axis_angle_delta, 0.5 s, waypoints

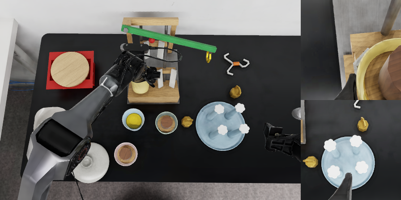R 227 -323 329, 55 -7 -83, -13 -99 0, 83. L 460 22 105, 25 -9 -96, -11 -99 7, 72. Camera 149 -6 859, 28 -1 -96, -2 -100 0

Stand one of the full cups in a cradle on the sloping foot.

right position: 0.1 1.1 -0.7; rotation: 0.43 -0.40 0.81 2.2
left position: -0.1 0.0 -0.3; rotation: 0.51 0.86 0.01 0.3; gripper: 8.6
